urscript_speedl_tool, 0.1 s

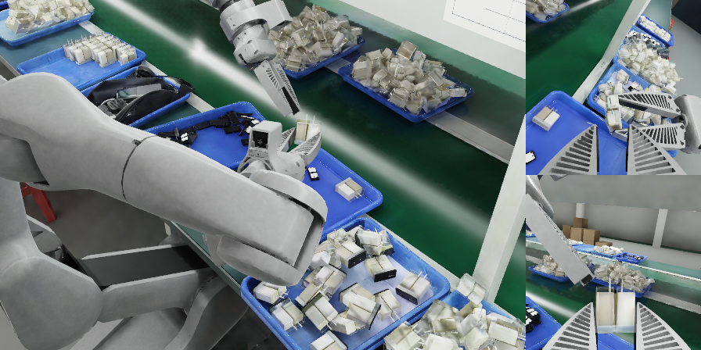R 78 700 970, 44 17 88, 90 -12 -42, 46. L 49 666 1024, 47 62 -63, -45 -44 -78, 33. Camera 910, -1 64 77, 100 1 0

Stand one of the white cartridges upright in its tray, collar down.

speedl(in_tool([0.019, 0.005, 0.003, -0.10, 0.14, 0.01]), a=5) # right
rq_move(171) # right
speedl(in_tool([0.031, 0.004, -0.014, -0.01, 0.15, -0.15]), a=5) # left
rq_move(179) # left
